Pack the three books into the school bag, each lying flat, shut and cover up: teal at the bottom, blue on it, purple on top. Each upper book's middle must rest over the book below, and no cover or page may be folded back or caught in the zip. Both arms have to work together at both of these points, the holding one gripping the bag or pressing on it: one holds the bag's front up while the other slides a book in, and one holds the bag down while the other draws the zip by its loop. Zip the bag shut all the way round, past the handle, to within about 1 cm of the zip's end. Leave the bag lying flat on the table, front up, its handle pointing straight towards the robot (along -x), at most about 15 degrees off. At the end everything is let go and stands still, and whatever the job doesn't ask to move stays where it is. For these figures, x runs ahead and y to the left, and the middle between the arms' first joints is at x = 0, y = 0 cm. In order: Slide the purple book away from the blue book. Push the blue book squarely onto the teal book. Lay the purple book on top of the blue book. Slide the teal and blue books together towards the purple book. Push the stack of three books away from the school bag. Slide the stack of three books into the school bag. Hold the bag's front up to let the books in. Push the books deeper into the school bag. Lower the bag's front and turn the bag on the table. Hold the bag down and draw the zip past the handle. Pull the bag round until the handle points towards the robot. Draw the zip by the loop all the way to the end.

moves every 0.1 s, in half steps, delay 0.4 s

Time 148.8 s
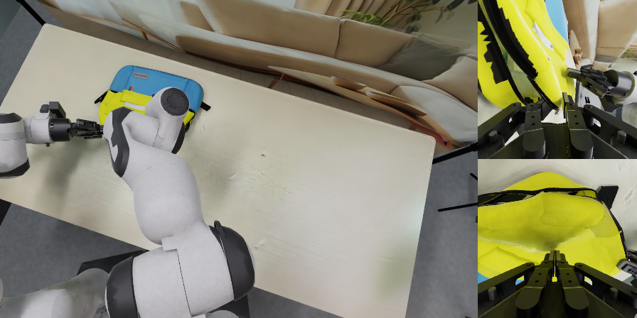C577 R428725340456587520419471448001e482612231 L395722332595530511529404503014e368609259

R501522453490498500499 L487514511500506498490
R500522455490500500499 L487514511
R500522455490500500499 L487512511
R500522455490500500499 L487512511
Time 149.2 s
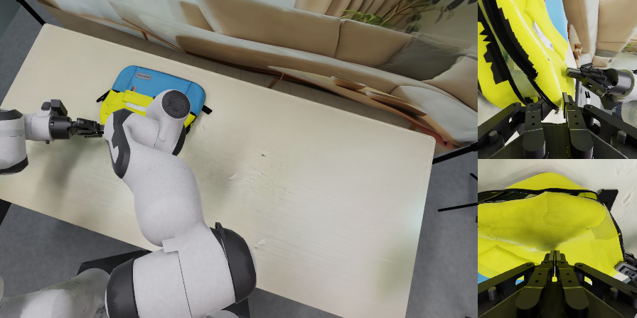C577 R429725339456587521419471448001e483611231 L395723332595529507529404502014e367610260

R500522455489500502499 L487512511
R500522455489500502499 L487512511
R500522457489500502499 L487510511
R500522457490498500499 L487510511
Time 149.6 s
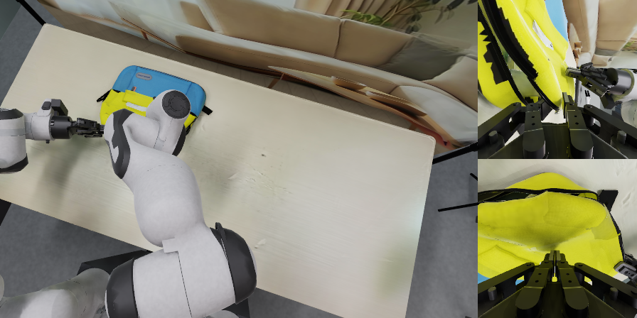C577 R429725339456587521419471448001e483611230 L395723332596529506529404501014e367611261

R500520457492498500499 L487508511
R500520457492498500499 L487508511
R500520457492498500499 L487506511
R500520457492498500499 L489506510
